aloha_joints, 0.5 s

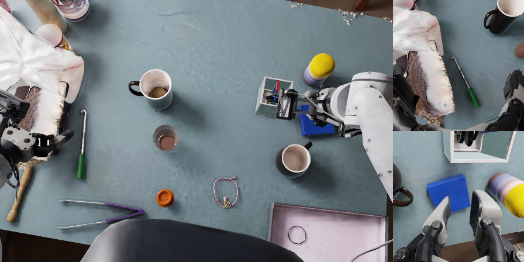R joints -27 -47 28 -77 -58 -57 50, 519 -237 109, 22 22 -95, 97 2 23, 26. L joints 109 -79 -123 -133 51 -29 -61, 354 353 221, 78 -21 -59, -26 -97 1, 120. Camera 189 -6 1039, 23 4 -97, 17 -99 0
[1.911, -1.387, -2.144, -2.315, 0.884, -0.509, -1.064, 1.00, -0.475, -0.816, 0.483, -1.347, -1.013, -0.997, 0.870, 0.22]

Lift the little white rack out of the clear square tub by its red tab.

[1.911, -1.387, -2.144, -2.315, 0.884, -0.509, -1.064, 1.00, -0.013, -0.878, -0.206, -1.253, -1.317, -0.998, 0.232, 0.21]
